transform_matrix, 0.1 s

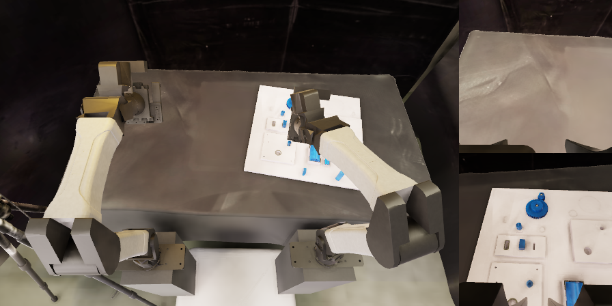R 326 -194 115, 68 -13 -72, -18 -98 0, 25. L 333 248 212, 72 0 -69, 0 -100 0, 73. Camera -145 14 821, 51 0 -86, -1 -100 -1
right matrix: 0.706 -0.180 0.685 0.326 -0.127 -0.984 -0.128 -0.194 0.696 0.004 -0.718 0.115; gripper: 0.025
left matrix: 0.693 0.003 0.721 0.333 0.004 -1.000 0.001 0.248 0.721 0.002 -0.693 0.212; gripper: 0.073

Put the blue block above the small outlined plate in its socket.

right matrix: 0.691 -0.215 0.690 0.285 -0.152 -0.977 -0.151 -0.203 0.706 -0.001 -0.708 0.124
left matrix: 0.694 0.003 0.720 0.333 0.004 -1.000 0.001 0.248 0.720 0.002 -0.694 0.212
